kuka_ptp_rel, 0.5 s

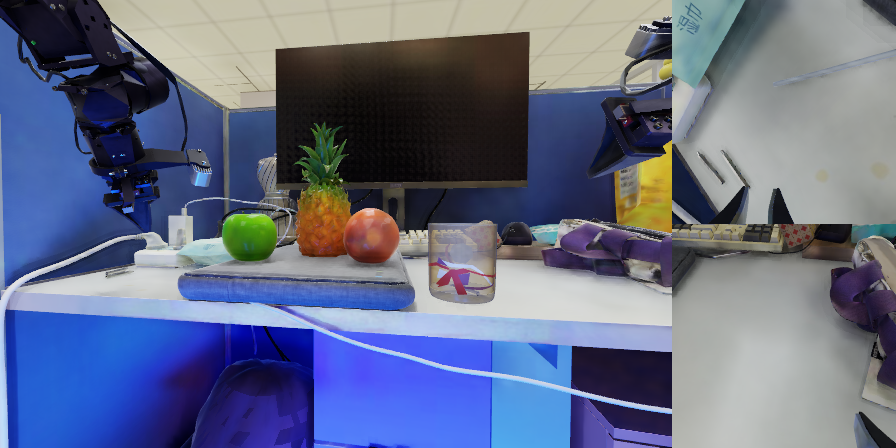R joints -9 34 20 -10 -10 -4, 278 -323 149, 90 0 -43, 0 -100 0, 87. L joints -10 94 63 -24 -8 54, 416 262 91, 56 4 -83, -72 -48 -50, 13. Camera -30 -18 99, 100 1 -2, 1 -100 0

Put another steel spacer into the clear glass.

R: GRIP(87.8)
L: PTP_REL {A1 3.52, A2 2.09, A3 -0.44, A4 3.18, A5 -1.70, A6 -17.94}
L: GRIP(13.4)
